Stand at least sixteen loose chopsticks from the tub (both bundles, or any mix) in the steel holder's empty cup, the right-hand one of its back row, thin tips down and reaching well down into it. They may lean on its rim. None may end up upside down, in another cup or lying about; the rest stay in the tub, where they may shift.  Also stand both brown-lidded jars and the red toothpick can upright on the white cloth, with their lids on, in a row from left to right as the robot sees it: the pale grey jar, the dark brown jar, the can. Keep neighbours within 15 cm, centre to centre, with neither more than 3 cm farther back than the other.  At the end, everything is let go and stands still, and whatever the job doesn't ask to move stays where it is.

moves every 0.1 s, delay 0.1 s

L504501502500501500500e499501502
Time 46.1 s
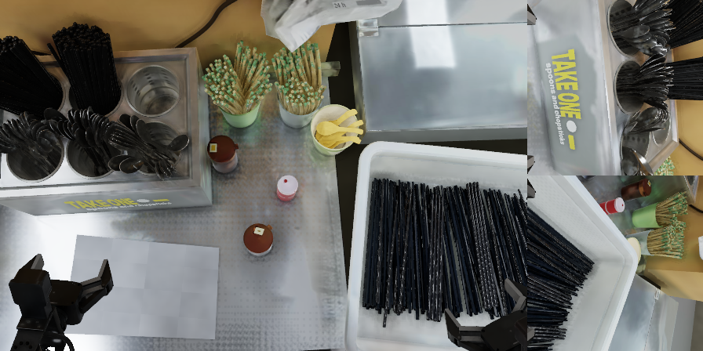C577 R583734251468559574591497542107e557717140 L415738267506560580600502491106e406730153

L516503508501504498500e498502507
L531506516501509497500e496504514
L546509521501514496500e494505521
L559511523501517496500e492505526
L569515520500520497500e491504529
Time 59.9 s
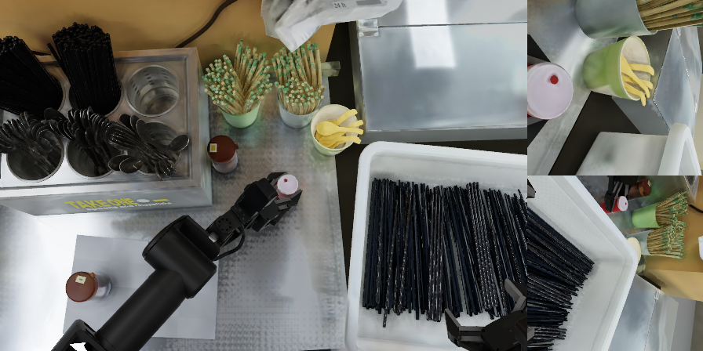C577 R583734251468559574591497542106e557717140 L511780305567551554563499422040e422727211

L500461501
L502476501
L500491502
hold
hold
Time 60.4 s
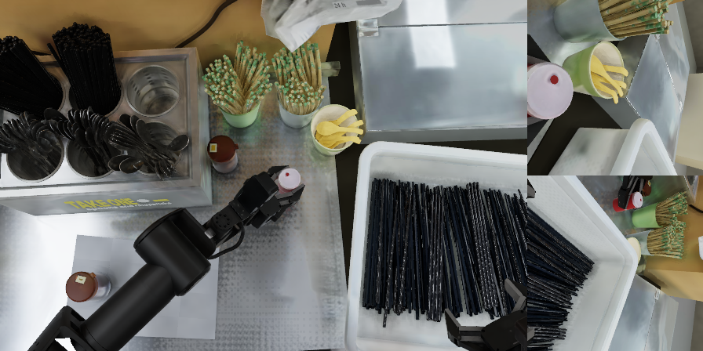C577 R583734251468559574591497542106e557717140 L511768305568550554562500422040e415726214

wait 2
L498500499501499500490e497500499
L492501496504498501490e487501496
L485504488507498501490e475501492
L477508478508497501490e463500488
L470513468507495500490e455497484
L463516457505493499490e450493481
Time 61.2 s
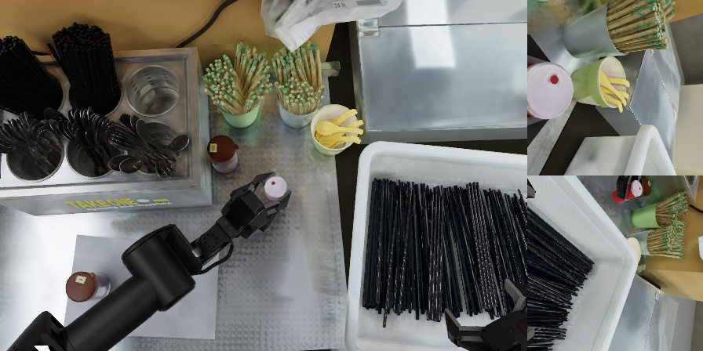C577 R583734251468559574591497542106e557717140 L501769299563542565569509428040e402724209

L455520447501491499490e447488477
L448523441497490498490e448484475
L444522440494488498490e452480475
L442522443492486499490e458479476
L447517449492487499490e466480479
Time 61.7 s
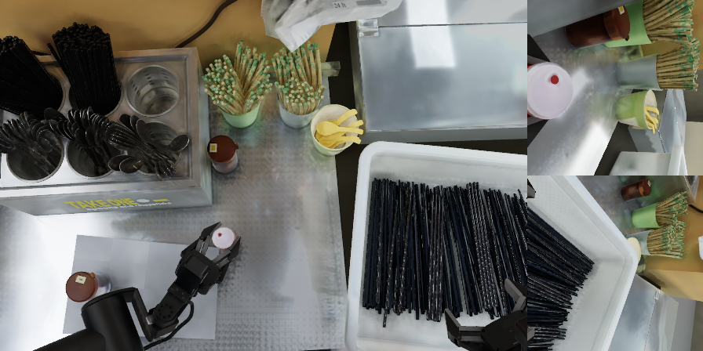C577 R583734251468559574591497542106e557717140 L475778276549543576583505444040e379718200

L456514459492489500490e475483484
L474508474494493500490e485489490
L492503489498498500490e495496496
L499500497
hold
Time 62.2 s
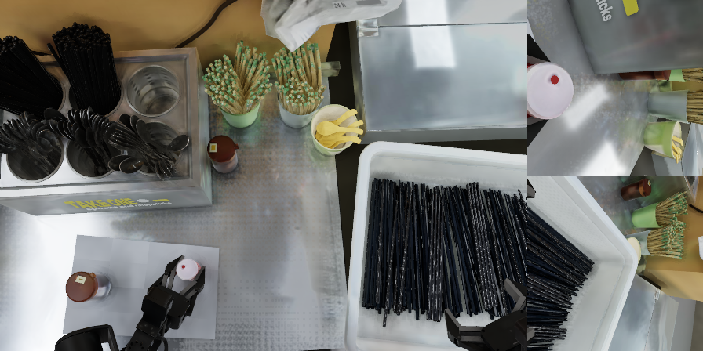C577 R583734251468559574591497542106e557717140 L459782263538550578590500456040e369712194

hold
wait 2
L501504500
L501508500
L501507499500500500519
L500503499500500500519
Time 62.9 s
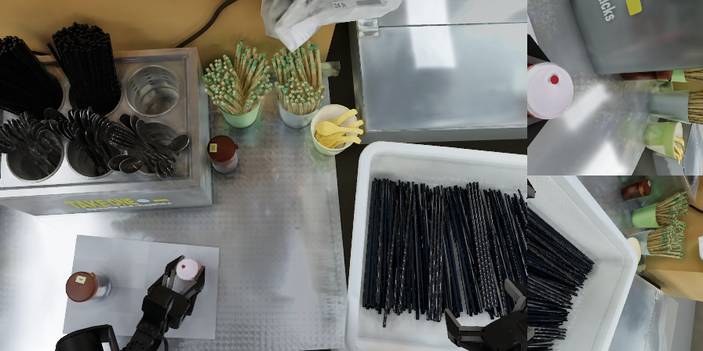C577 R583734251468559574591497542106e557717140 L459784263538550578590500456043e370712194

L500501499499500500515
hold
hold
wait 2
L499486499
L498471497
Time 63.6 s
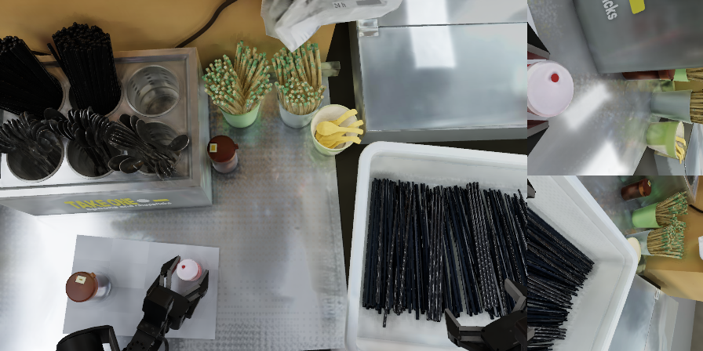C577 R583734251468559574591497542106e557717140 L459784262538551577590500456058e369712194

L499463497
L499463497
L499463497501500499529
L499463497501500499529
L500478498500500500520
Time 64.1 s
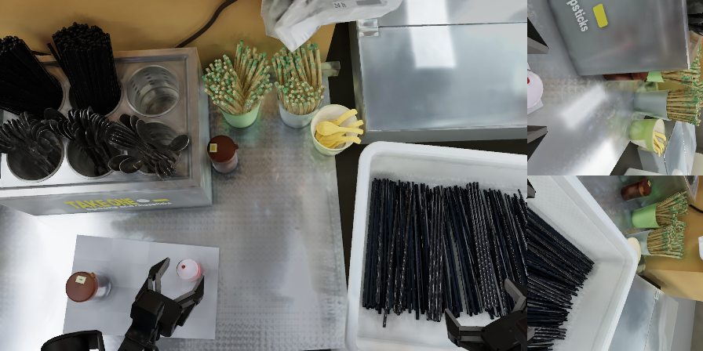C577 R583734251468559574591497542106e557717140 L458766260538550577590500456075e363705194

L500492500501500500505
hold
hold
hold
hold
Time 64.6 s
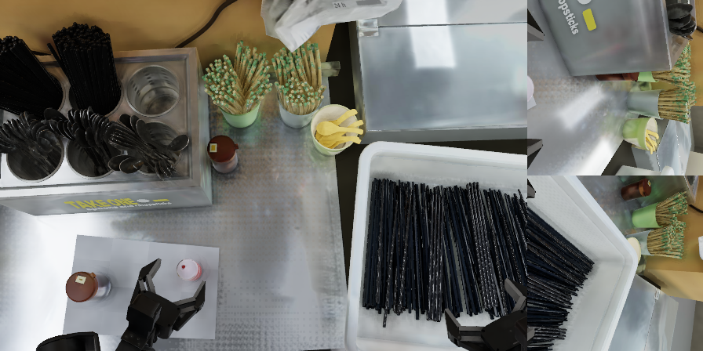C577 R583734251468559574591497542106e557717140 L458763260538550578590500455087e361702193

L500500500e500500499
L501499501500500499500e500501498
L503497502500500498500e501502496
L504495503500501497500e501503494
L506493504500501496500e501504492
L505492505500501495500e502505490
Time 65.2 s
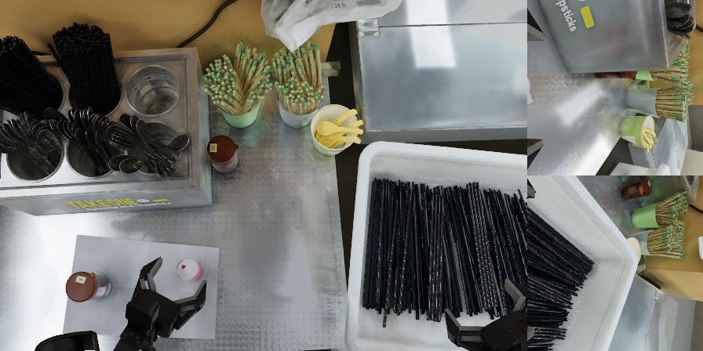C577 R583734251468559574591497542106e557717140 L459761261540549577589497455087e361703191

L505491506500501494500e502505488
L502491507501501495500e502506486
L500490507501501495500e502505484
L497490508501501495500e501505482
L494490508501501495500e502504480
